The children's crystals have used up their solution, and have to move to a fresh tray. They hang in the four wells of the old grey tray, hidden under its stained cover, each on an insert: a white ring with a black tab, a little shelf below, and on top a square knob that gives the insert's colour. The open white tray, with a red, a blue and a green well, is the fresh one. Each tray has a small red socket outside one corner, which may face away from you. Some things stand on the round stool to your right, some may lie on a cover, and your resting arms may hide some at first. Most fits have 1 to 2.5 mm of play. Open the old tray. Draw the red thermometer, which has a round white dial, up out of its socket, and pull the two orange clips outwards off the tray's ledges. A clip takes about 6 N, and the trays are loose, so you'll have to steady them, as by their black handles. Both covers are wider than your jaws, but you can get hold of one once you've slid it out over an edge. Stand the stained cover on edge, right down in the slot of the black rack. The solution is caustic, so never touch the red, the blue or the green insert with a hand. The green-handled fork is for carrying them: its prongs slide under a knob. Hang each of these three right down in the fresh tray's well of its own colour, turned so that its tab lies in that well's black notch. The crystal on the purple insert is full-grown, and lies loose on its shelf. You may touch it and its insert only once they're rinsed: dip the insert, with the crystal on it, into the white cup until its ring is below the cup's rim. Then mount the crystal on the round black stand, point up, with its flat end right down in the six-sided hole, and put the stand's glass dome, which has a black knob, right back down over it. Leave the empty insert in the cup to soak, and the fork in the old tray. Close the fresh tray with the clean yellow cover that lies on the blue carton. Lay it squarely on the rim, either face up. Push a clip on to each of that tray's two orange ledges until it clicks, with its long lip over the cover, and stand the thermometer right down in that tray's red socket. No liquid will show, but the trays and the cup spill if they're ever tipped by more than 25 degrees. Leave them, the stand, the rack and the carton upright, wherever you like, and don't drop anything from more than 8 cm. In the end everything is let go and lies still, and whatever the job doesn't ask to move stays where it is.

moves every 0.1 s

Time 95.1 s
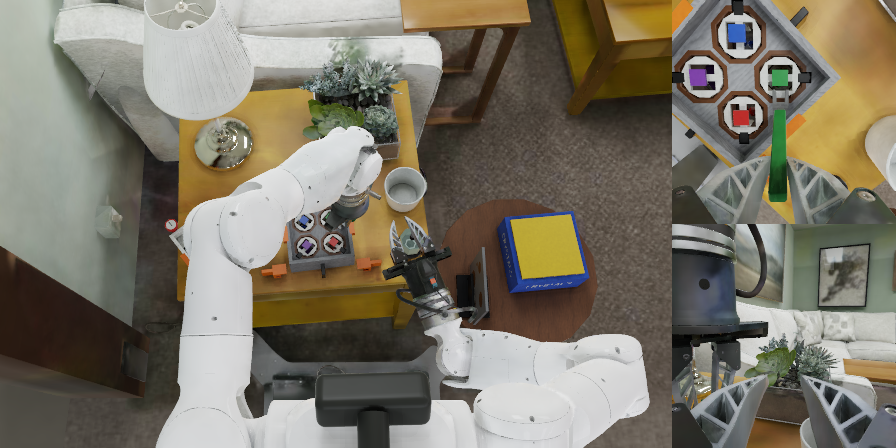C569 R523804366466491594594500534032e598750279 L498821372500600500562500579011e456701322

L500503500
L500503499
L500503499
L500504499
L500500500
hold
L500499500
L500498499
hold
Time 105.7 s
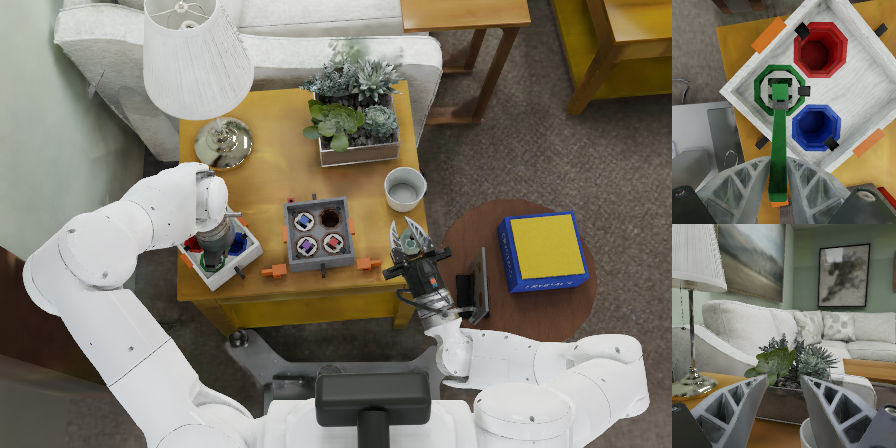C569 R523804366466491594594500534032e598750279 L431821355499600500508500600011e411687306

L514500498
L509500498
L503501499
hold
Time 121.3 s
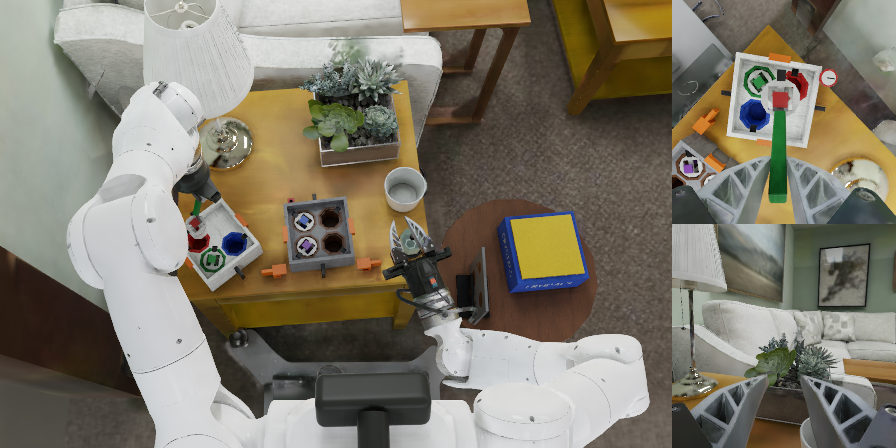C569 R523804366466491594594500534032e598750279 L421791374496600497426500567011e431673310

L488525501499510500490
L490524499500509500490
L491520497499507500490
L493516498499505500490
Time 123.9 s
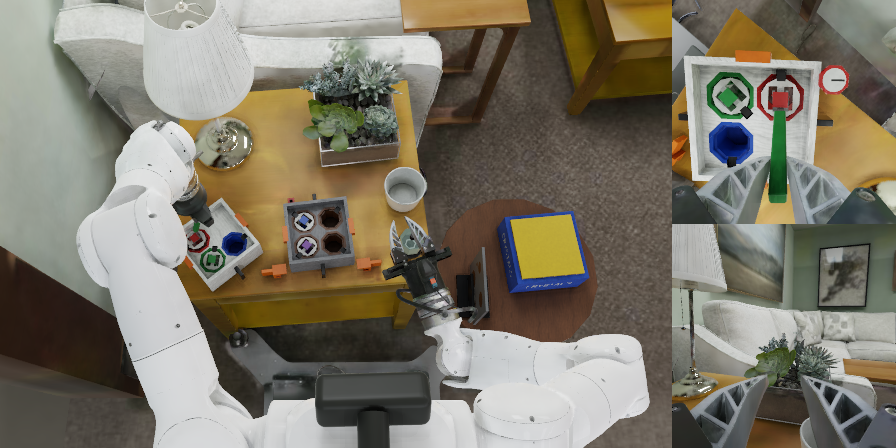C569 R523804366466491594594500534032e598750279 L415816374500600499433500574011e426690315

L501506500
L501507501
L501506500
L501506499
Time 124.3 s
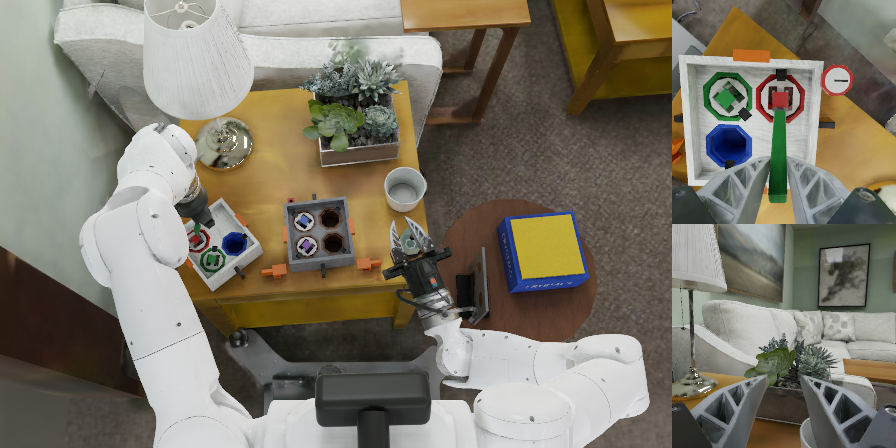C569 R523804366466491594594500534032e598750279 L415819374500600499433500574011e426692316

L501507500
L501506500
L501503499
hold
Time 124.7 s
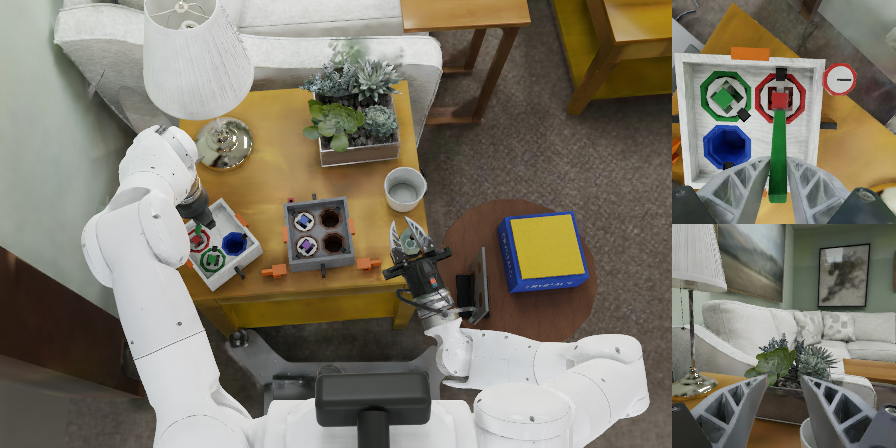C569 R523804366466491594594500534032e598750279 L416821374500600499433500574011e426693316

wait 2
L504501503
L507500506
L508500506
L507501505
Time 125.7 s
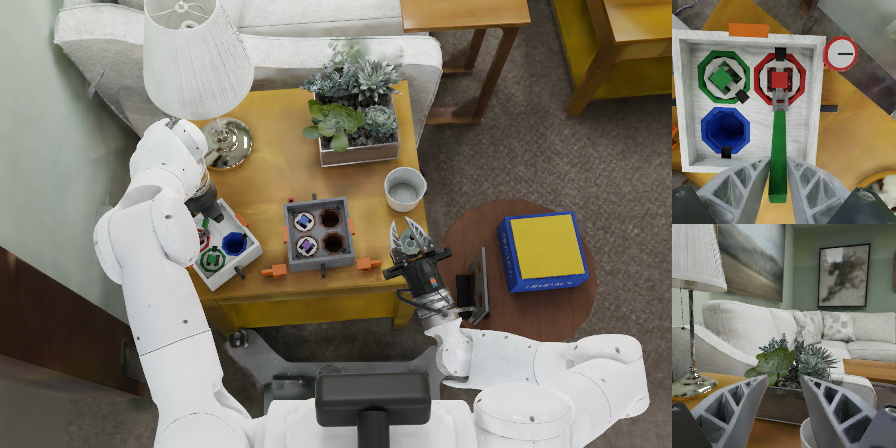C569 R523804366466491594594500534032e598750279 L420821378500600500433500575011e429695317

L504500502
hold
hold
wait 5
L500495500
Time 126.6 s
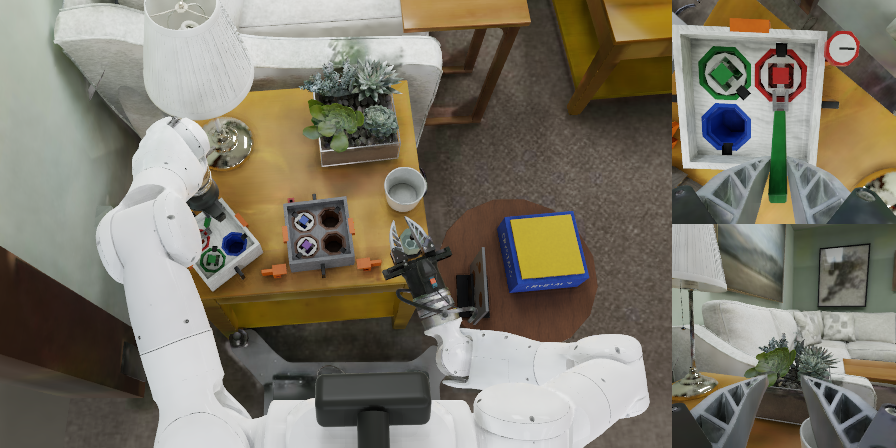C569 R523804366466491594594500534032e598750279 L420821378500600499433500575011e429695318

L500489500
L499475501501498500490
L498466501501497500490
L498458503501490500490
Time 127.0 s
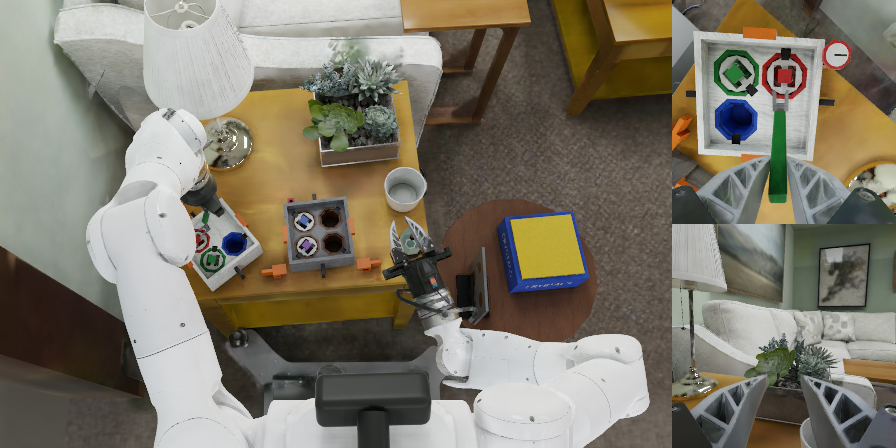C569 R523804366466491594594500534032e598750279 L421813378500600499432501573011e429689316

L499454503501484500490
L498452503501482500490
L498451503501482500490
L498454503501482501490e508471489
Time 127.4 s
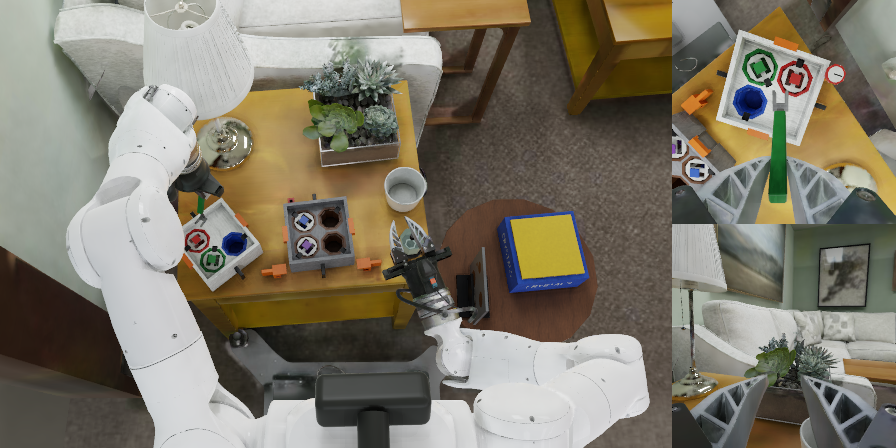C569 R523804366466491594594500534032e598750279 L421793378501600499414501550011e428677311

L499456503502483501490e512473490
L498462501501483502490
L500467500501482501490
L504475499501482500490
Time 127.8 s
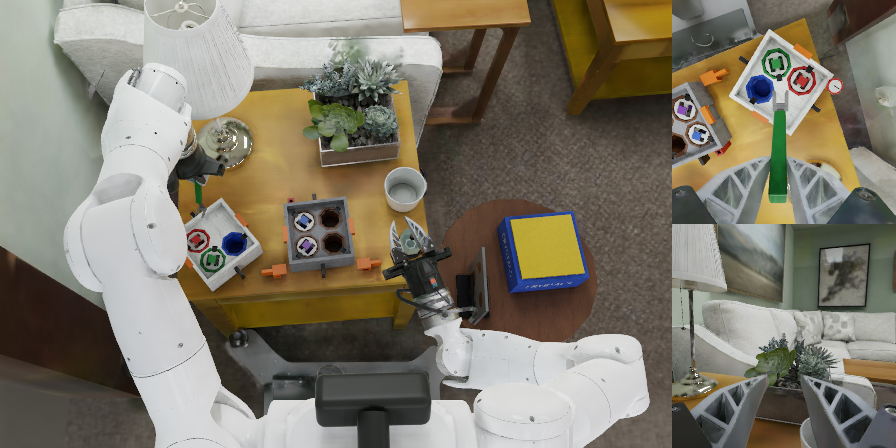C569 R523804366466491594594500534032e598750279 L422780378501600500404501529011e431669308

L505480498500482501490e524485497
L507487497500482501490e533488500
L504491497500482503490
L505496495500481502490
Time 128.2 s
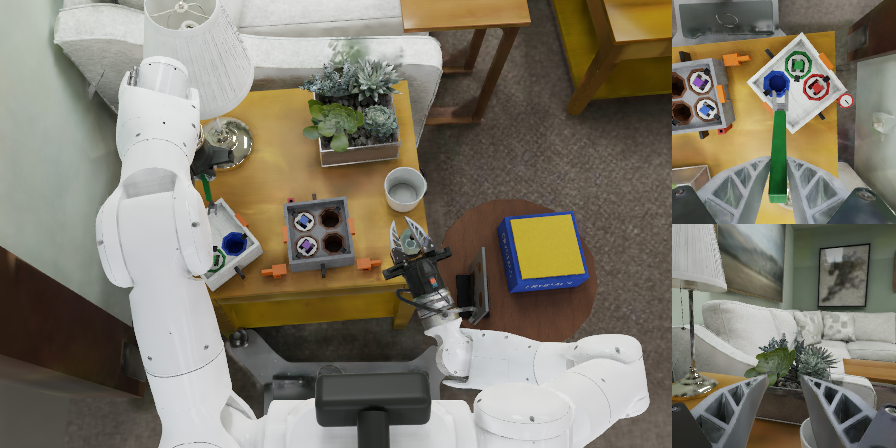C569 R523804366466491594594500534032e598750279 L428775377502600501400502498011e443665307

L508498495500482502490
L507499494499482502490
L507499495499482502490
L506500494499482502490
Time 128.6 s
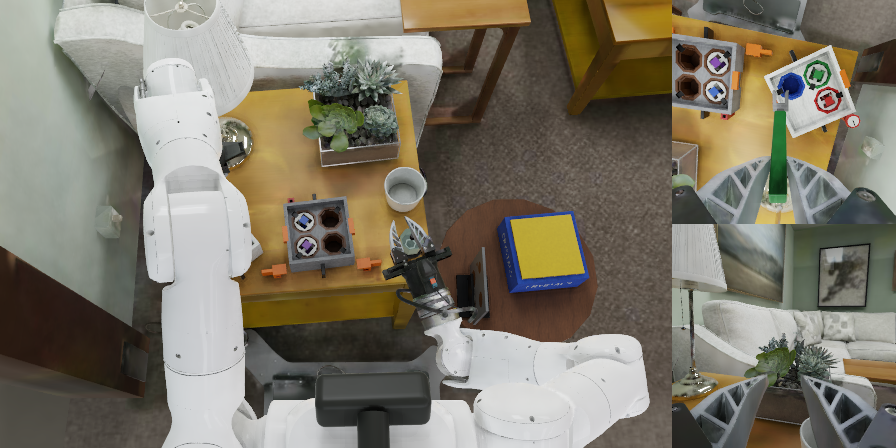C569 R523804366466491594594500534032e598750279 L432775376501600501404501471011e454664308

L508500493499482501490
L511499495500482500490
L508499495500483502490
L507500494499482502490e515499497
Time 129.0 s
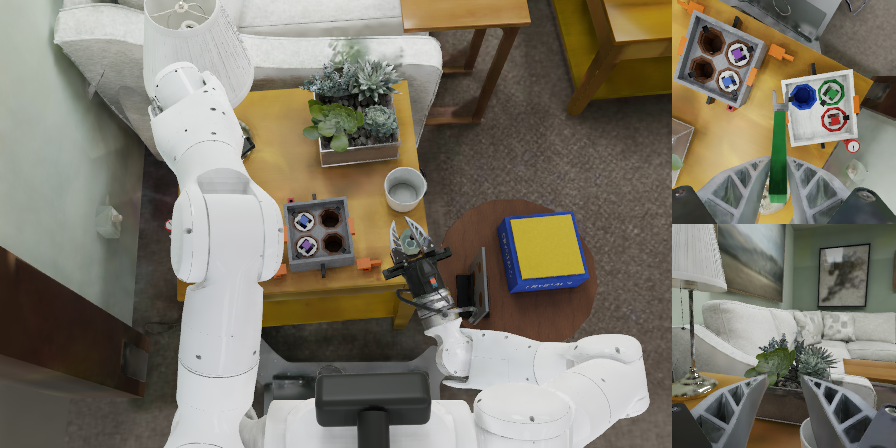C569 R523804366466491594594500534032e598750279 L438775374501600501416502446011e461664307

L507500494499482502490e505496496
L511499495500482500490
L512499496500482500490
L510499495500482501490
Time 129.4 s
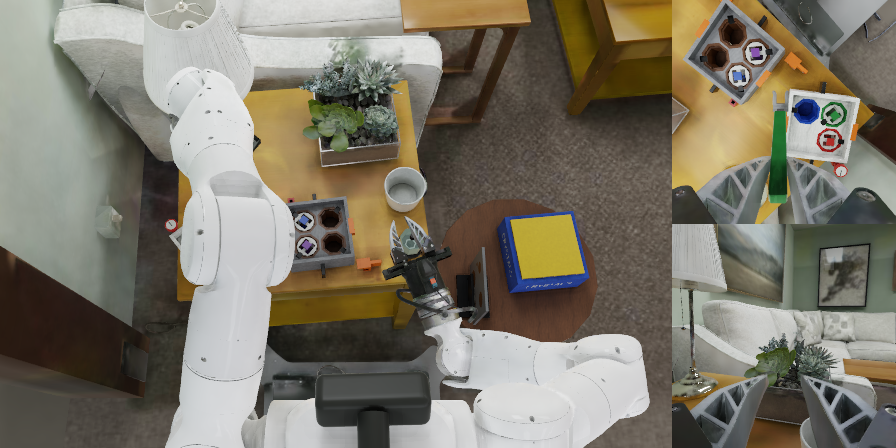C569 R523804366466491594594500534032e598750279 L443775373501600501433501425011e464663305

L510498495500482501490e490490494
L511498495499482501490e487490494
L517498496500482498490
L514499497500482499490
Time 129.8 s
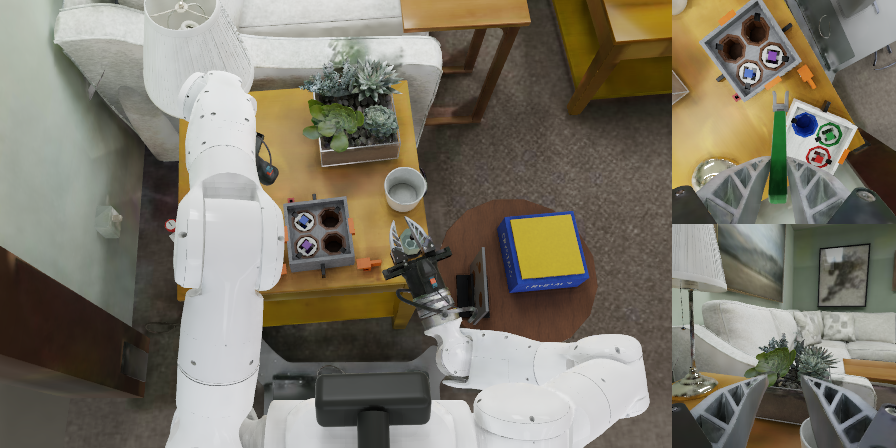C569 R523804366466491594594500534032e598750279 L448775371501600501456501410011e463660304

L512499495500482500490
L512499495500482500490
L512499495500482500490
L512499495500482500490e497495496
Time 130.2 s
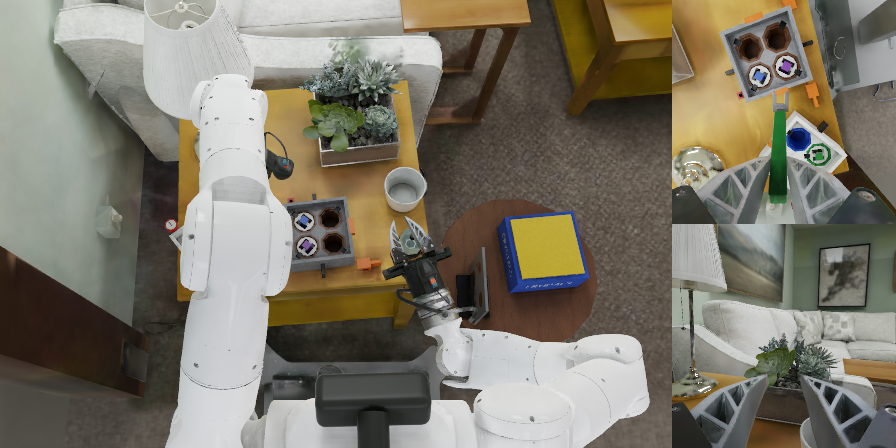C569 R523804366466491594594500534032e598750279 L453775370501600501482501402011e465659302

L512499495499482500490e496495496
L514499495499482499490
L513499496500481500490
L512503496500481500490
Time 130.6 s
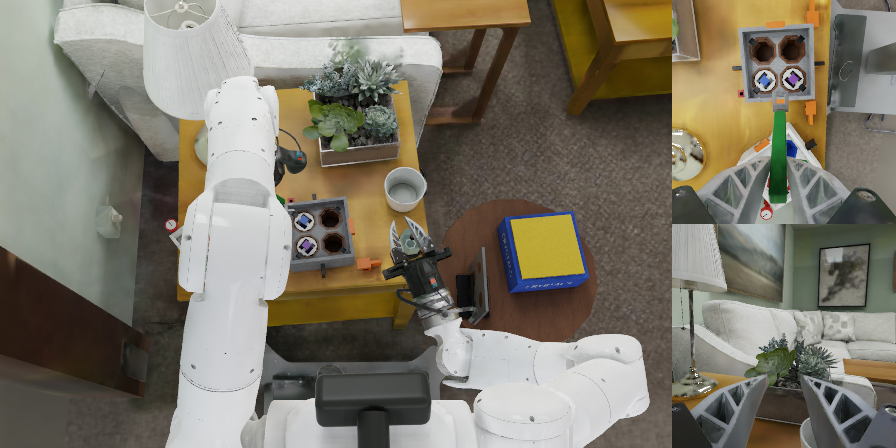C569 R523804366466491594594500534032e598750279 L458775368501600501510501401011e465658302

L510507496500481500490e497499500
L508515496500482500490e494503504
L509520495499482499490
L505528495498482500490
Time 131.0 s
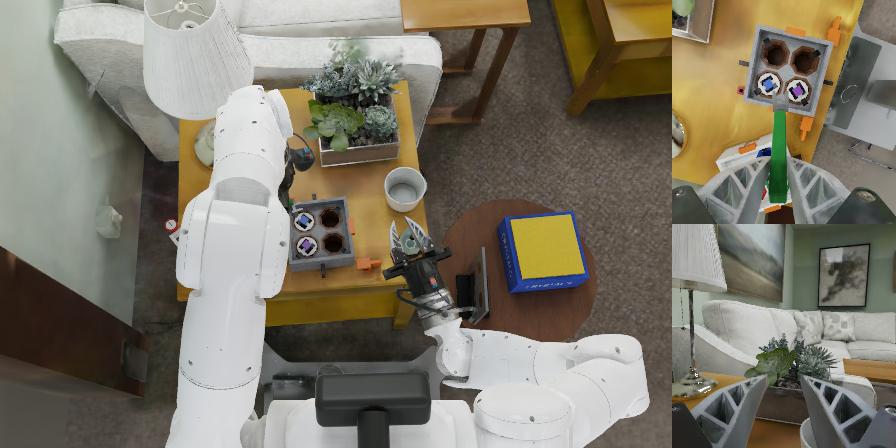C569 R523804366466491594594500534032e598750279 L462781368501600502537501407011e464660303

L502533496499483500490
L501537497499484500490e491516515
L499538496499484500490e489518516
L501530496499488499490
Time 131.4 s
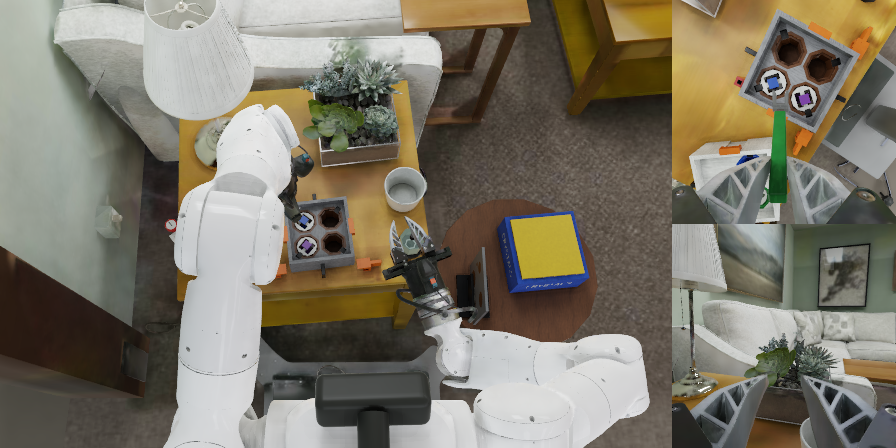C569 R523804366466491594594500534032e598750279 L462795368501600502557501418011e462666308

L500529496498489500490
L499530499499488500490
L499530497499489500490
L499518496499494500490
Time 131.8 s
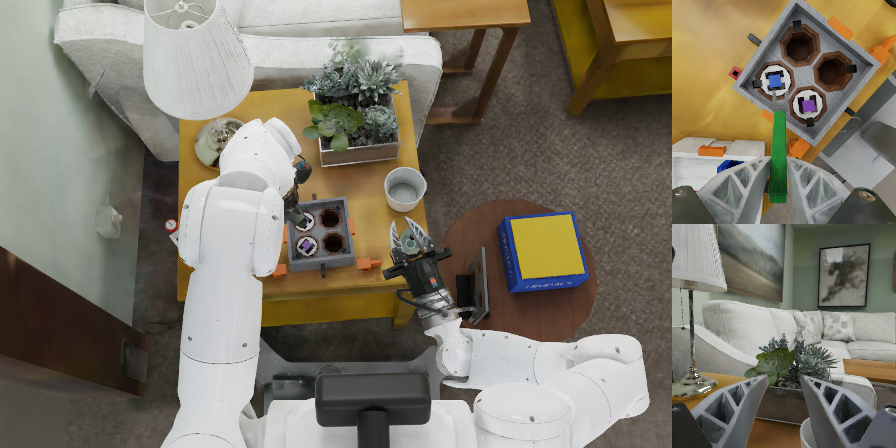C569 R523804366466491594594500534032e598750279 L462805367501600501569501427011e461673313

L499514498499495500490
L499514500500494500490
L499515498499494500490
L500512498499495500490
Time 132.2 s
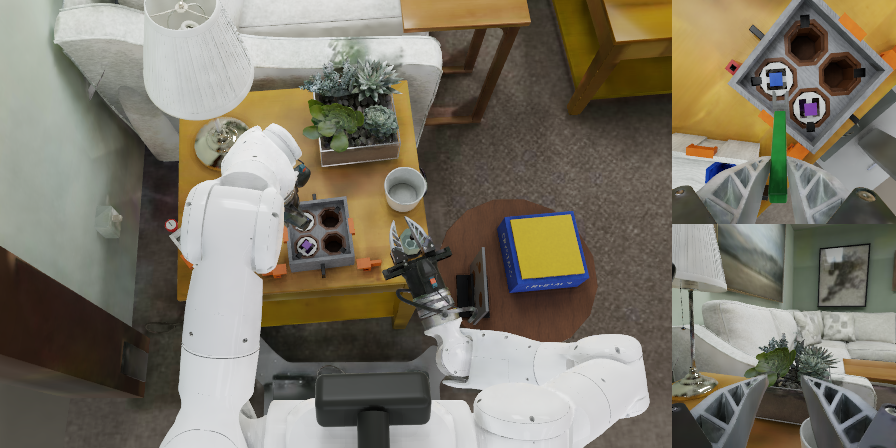C569 R523804366466491594594500534032e598750279 L462810367501600501574500433011e461676314

L499509499500496500490
L499508499500497500490e494505503
L499508498499497500490
L500508498499497499490
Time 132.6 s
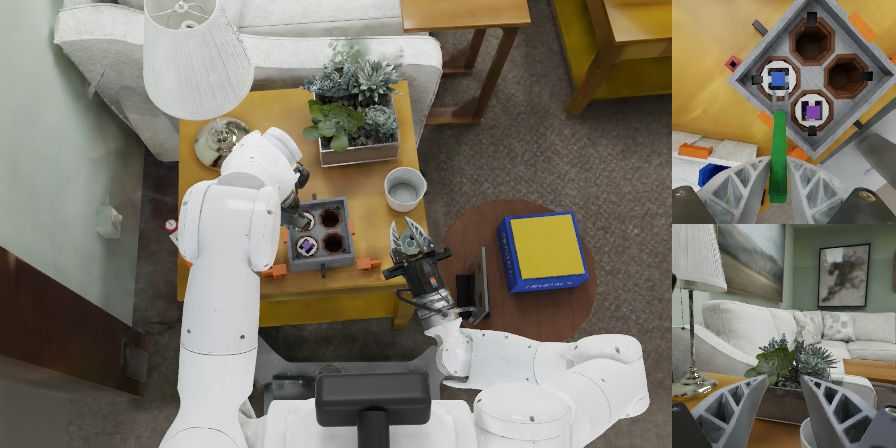C569 R523804366466491594594500534032e598750279 L462813367501600501577500436011e460678315

L500508499500497500490
L499505499
L500502499
hold
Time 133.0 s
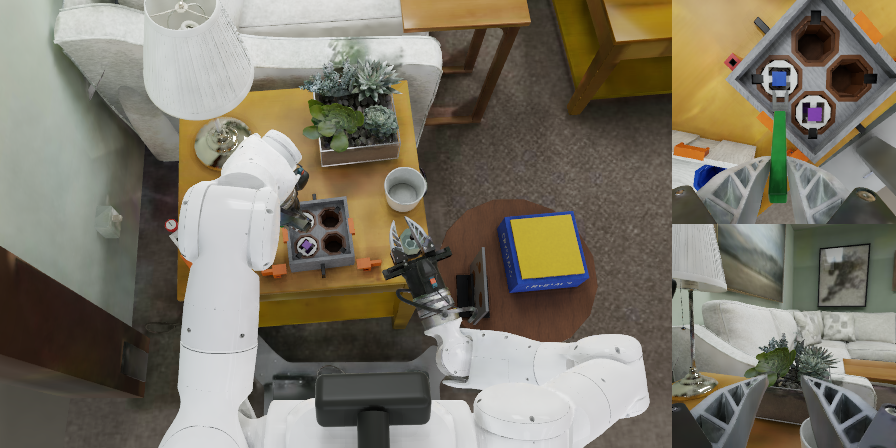C569 R523804366466491594594500534032e598750279 L462815367501600501578500438011e459680316

hold
L499505500
L498510501
L498513500
L498512500
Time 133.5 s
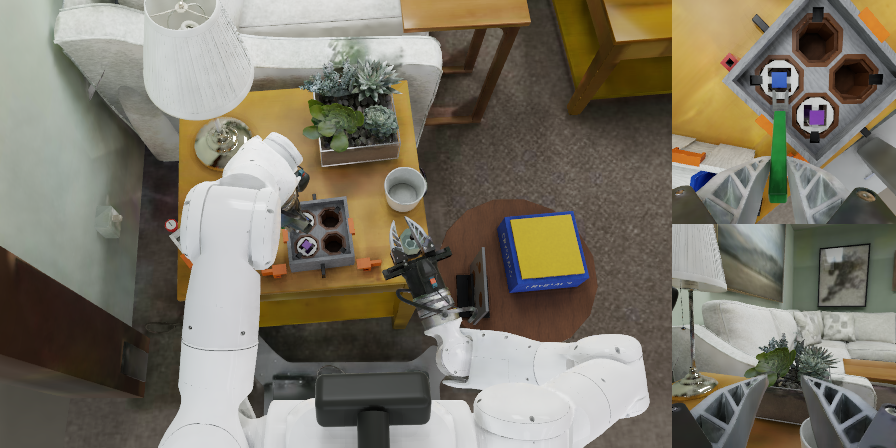C569 R523804366466491594594500534032e598750279 L462818368501600501578500438011e459682317

L498510500
L498508500
L498505500
L498502500
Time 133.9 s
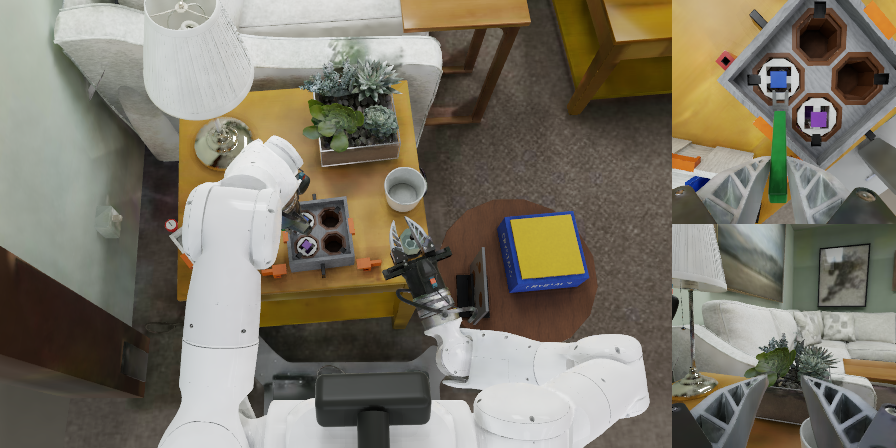C569 R523804366466491594594500534032e598750279 L462821367501600501578500438011e459685318

L500501503
L503500506
L504500507
L505500506
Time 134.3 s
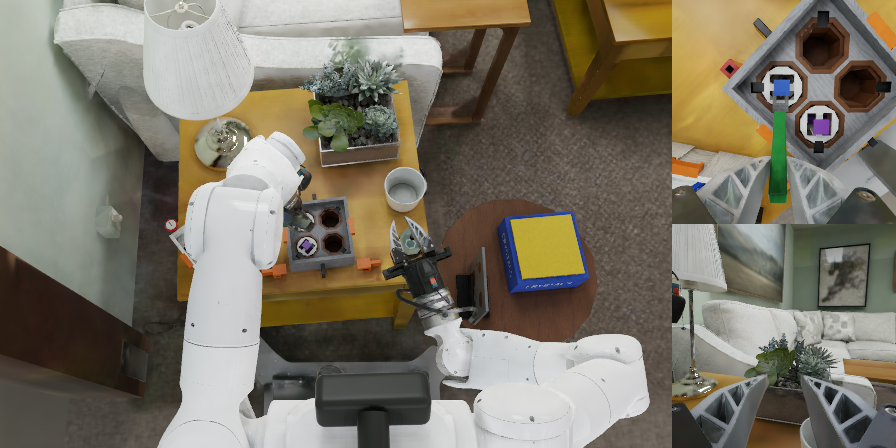C569 R523804366466491594594500534032e598750279 L463821370500600501578501438011e460686318

L505500504
L505500504
L504500505
L504500504
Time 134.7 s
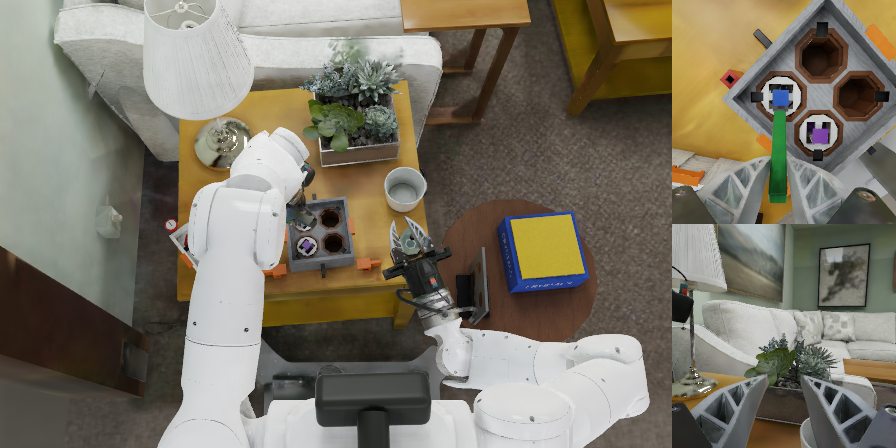C569 R523804366466491594594500534032e598750279 L465821372500600501578501438011e460687319

L502500502
hold
hold
hold
L500496500
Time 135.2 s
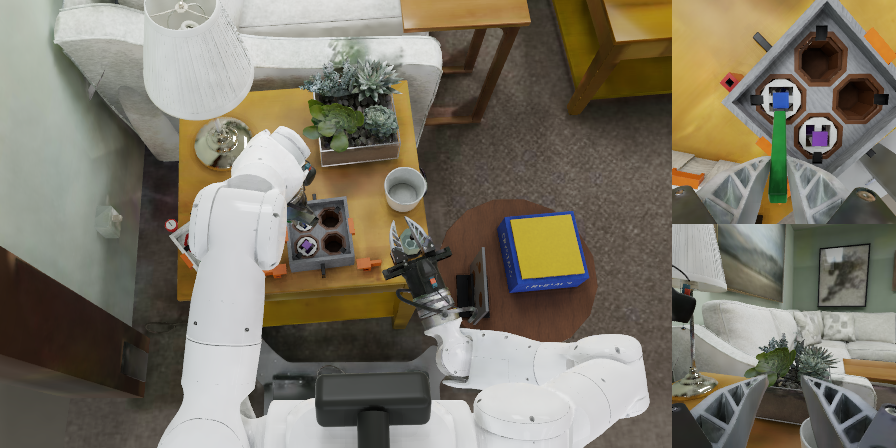C569 R523804366466491594594500534032e598750279 L465821372501600501578500438011e461687319

L500491500
L500488501
L500487501
L500487500
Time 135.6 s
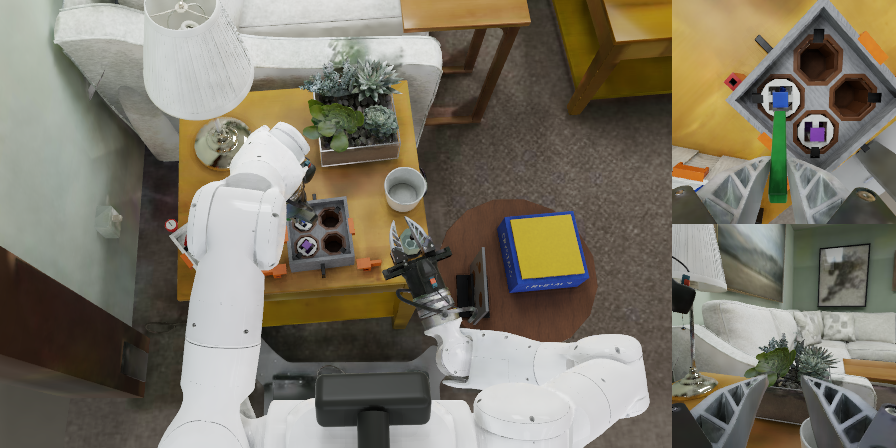C569 R523804366466491594594500534032e598750279 L465817372501600501578500438011e461685318

L500487500
L500487500
L500487501
L500488501
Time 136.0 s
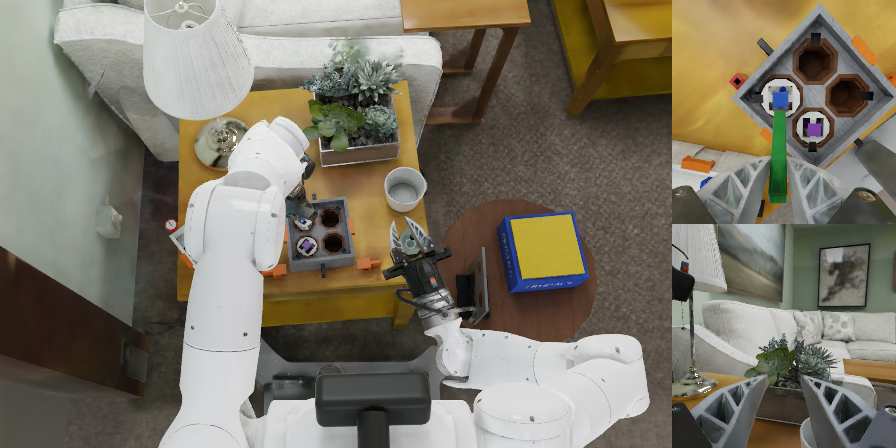C569 R523804366466491594594500534032e598750279 L465812372501600501578500438011e461681316

L500488501
L500482499501500498490
L499476498503500497490
L495472500503504497490
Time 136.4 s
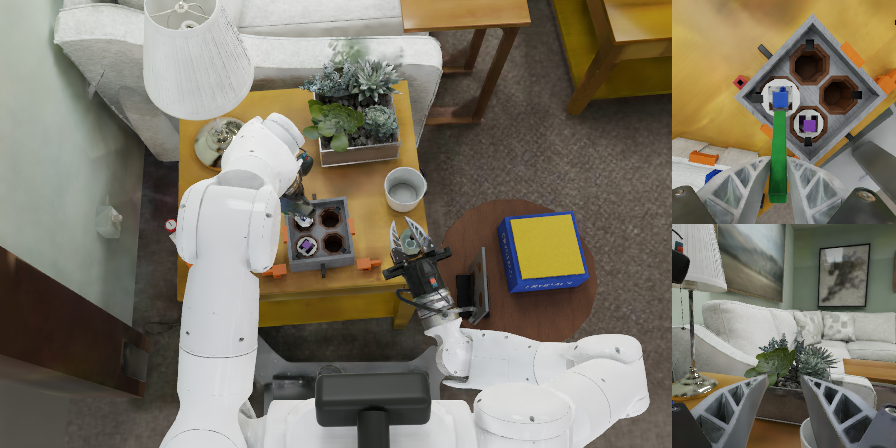C569 R523804366466491594594500534032e598750279 L465806371503600503577499436011e459675314

L494471500503507498490
L492471501502511499490
L490472501501515500490
L489473503501516500490
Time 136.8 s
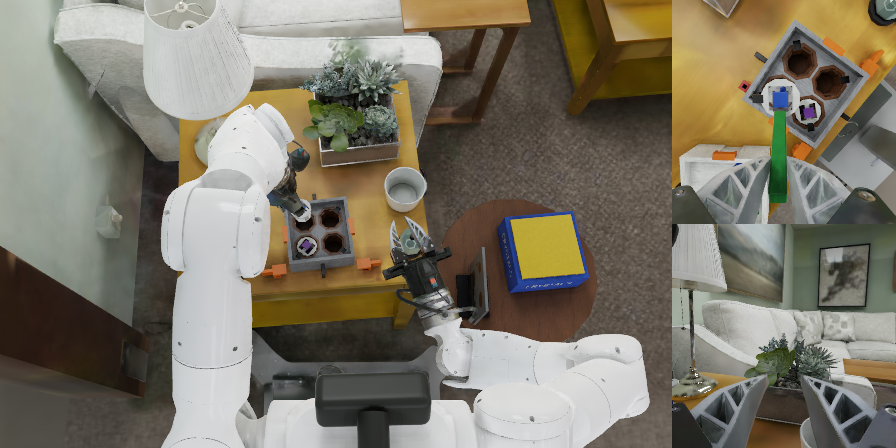C569 R523804366466491594594500534032e598750279 L462795371505600503564500423011e458668310

L489473503501516500490
L488473502501516500490
L488473502500517500490
L486475502500517499490
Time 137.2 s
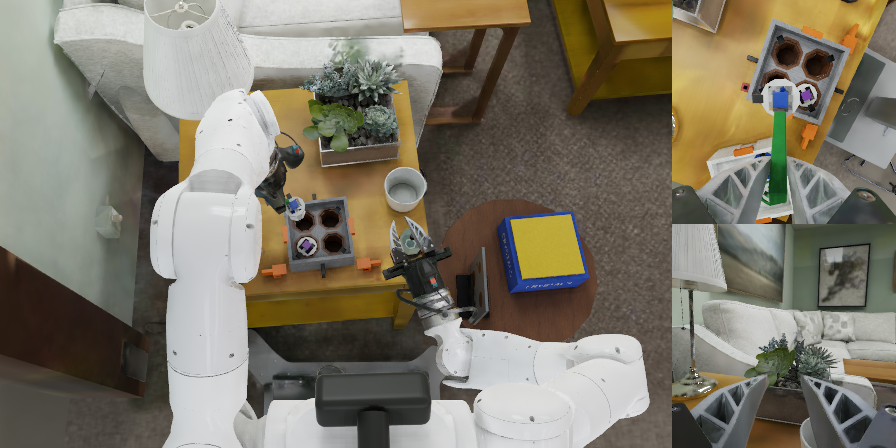C569 R523804366466491594594500534032e598750279 L459786371505600502545499411011e456664307

L485476505501517499490e488491493
L483479504501516500490
L484482504501516500490
L482486503501516500490
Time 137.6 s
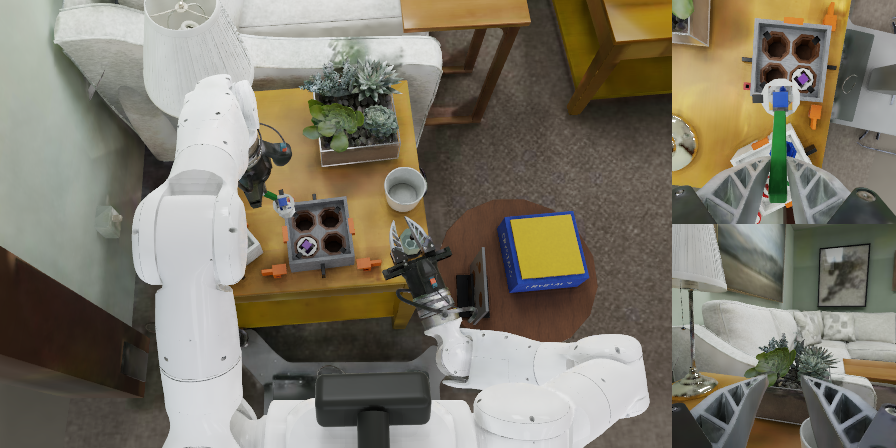C569 R523804366466491594594500534032e598750279 L452778372506600500518499402011e452661305

L480489503501515499490
L479493502500514499490
L478495502500513500490
L478500502500514500490
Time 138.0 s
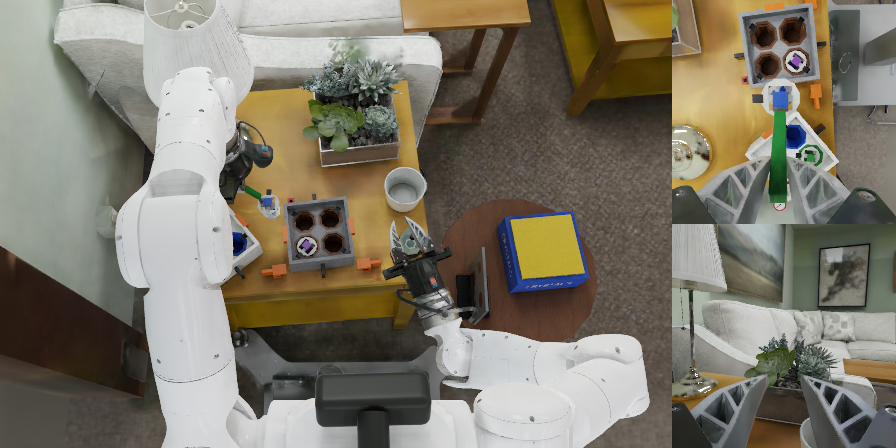C569 R523804366466491594594500534032e598750279 L444776373507600499496500400011e448661305

L478503501500514500490
L478507501500514500490
L480510501500515500490
L482514501500516500490
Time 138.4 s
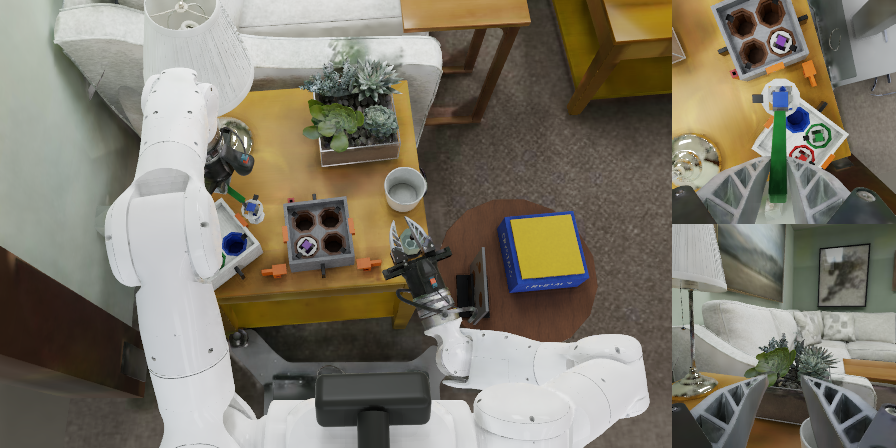C569 R523804366466491594594500534032e598750279 L436778373506600498473500404011e444664307

L483516500500516500490
L484520500500516500490
L485522500500517499490
L487525499499517499490
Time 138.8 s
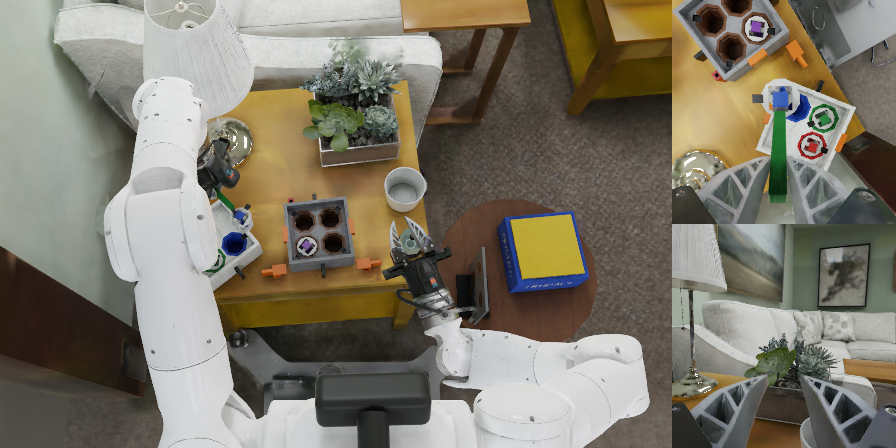C569 R523804366466491594594500534032e598750279 L431785373506600497452500412011e442668310

L488526499499516500490
L489526499499516500490
L490525498499516500490
L493516499500509500490e487510503
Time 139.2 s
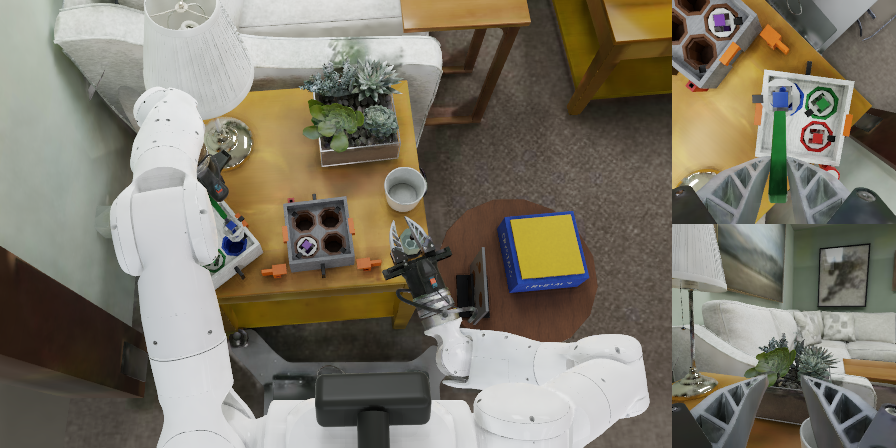C569 R523804366466491594594500534032e598750279 L426795373504600495431499428011e440676314

L495514498500507500490e486508501
L498514500501508499490
L498516499500508499490
L499510498499504500490
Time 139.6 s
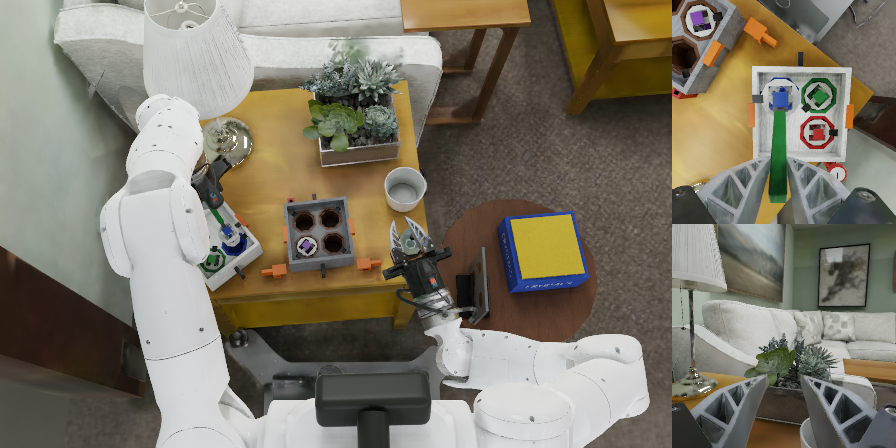C569 R523804366466491594594500534032e598750279 L424801373503600495424500435011e437678314

L500508499500501500490
L501507499502501501490e492500498
L501508498e491499498
L504507497501500500490
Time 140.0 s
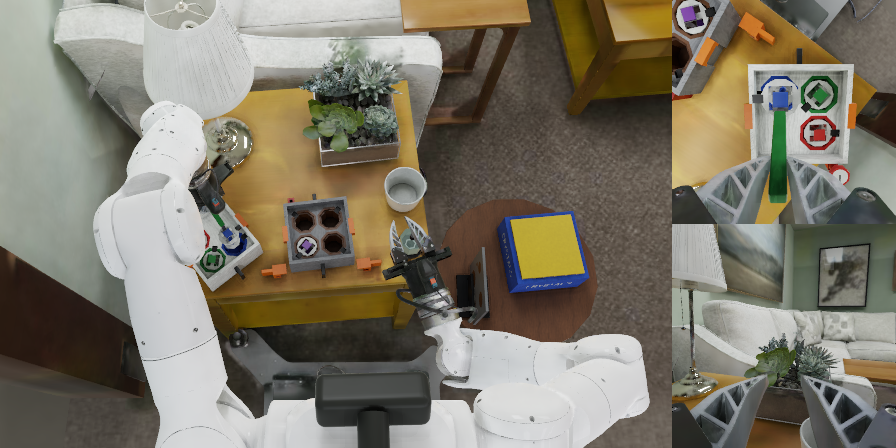C569 R523804366466491594594500534032e598750279 L424804373502600497423500436011e435679314

L502507499
L502508497501501501490
L502506499
L502502498
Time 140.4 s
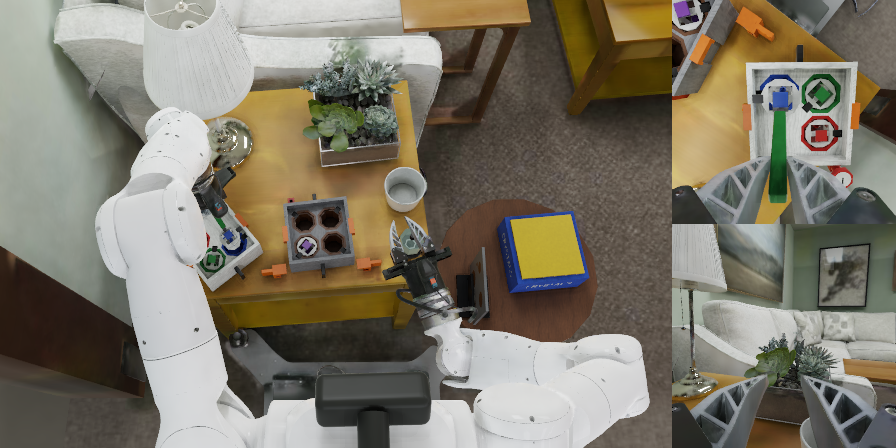C569 R523804366466491594594500534032e598750279 L424806373500600499422499437011e435679315

hold
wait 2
L501504500500501500490
L502507501500502499490
L501510500
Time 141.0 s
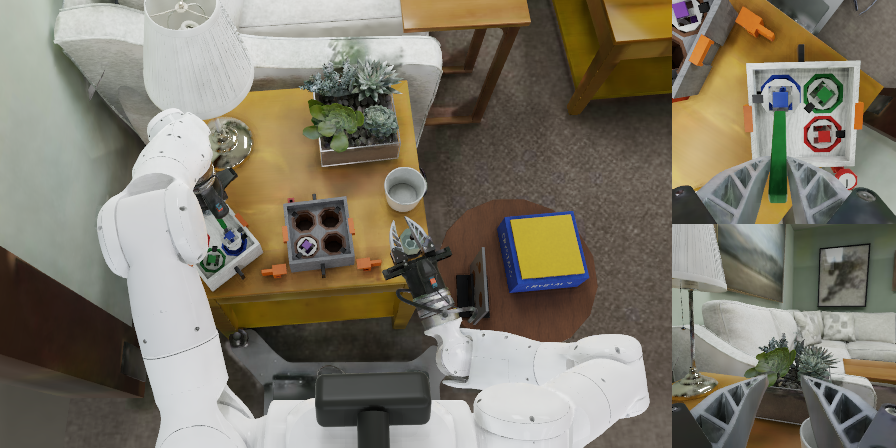C569 R523804366466491594594500534032e598750279 L425808373501600499421500438011e435681315

L500512500
L499513499
L500513499
L500513499
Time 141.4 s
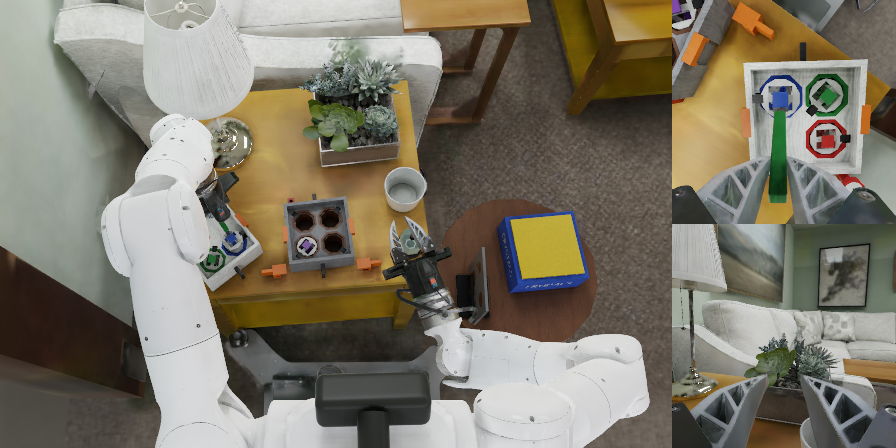C569 R523804366466491594594500534032e598750279 L425812373501600499421500438011e435684316

L499513500
L499513500
L499512500
L500508499
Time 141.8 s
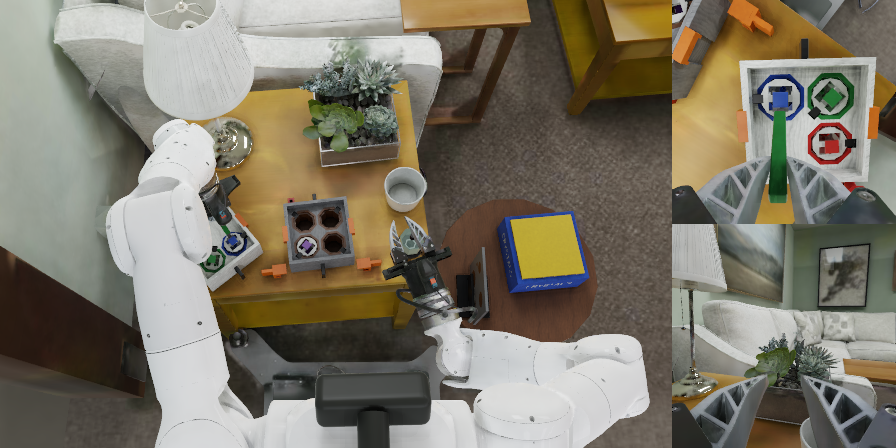C569 R523804366466491594594500534032e598750279 L425816373501600499421500439011e435687317

L500507500
L500507500
L499506500
L500506500
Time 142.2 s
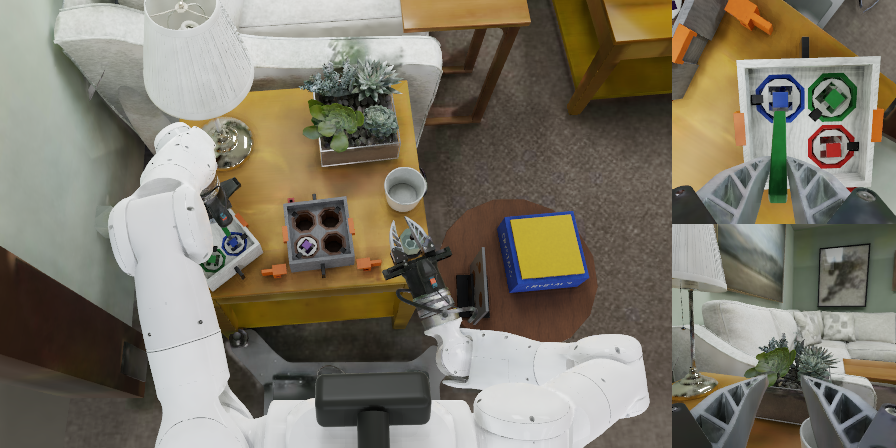C569 R523804366466491594594500534032e598750279 L425819373501600498421500438011e435689318

L500507500
L500506500
L500503500
hold
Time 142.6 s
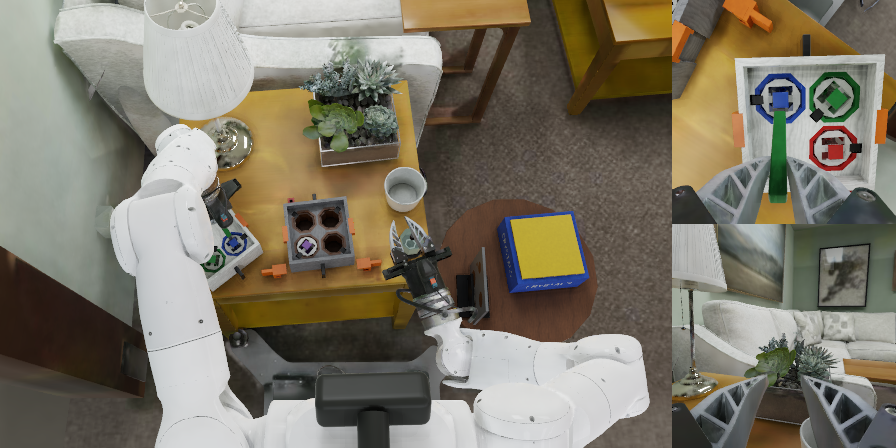C569 R523804366466491594594500534032e598750279 L425821373501600499421500438011e435690318

hold
hold
L497500503
L495500507
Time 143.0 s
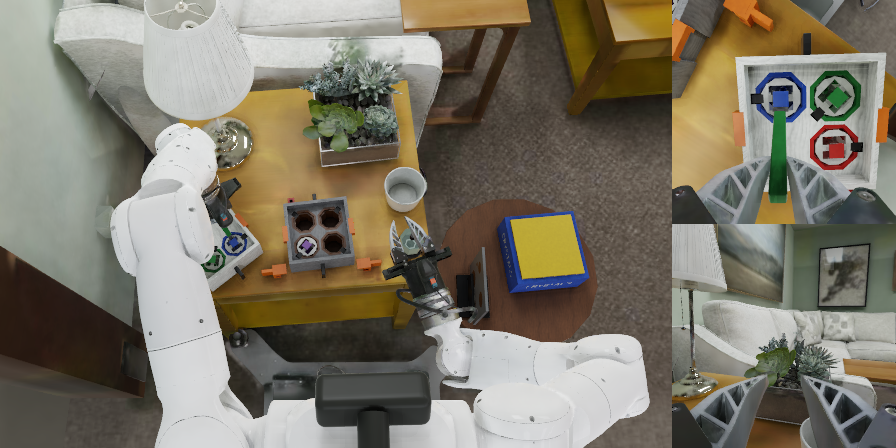C569 R523804366466491594594500534032e598750279 L424821374501600499421500439011e435691318

L493500508
L493501508
L493501508
L492501508
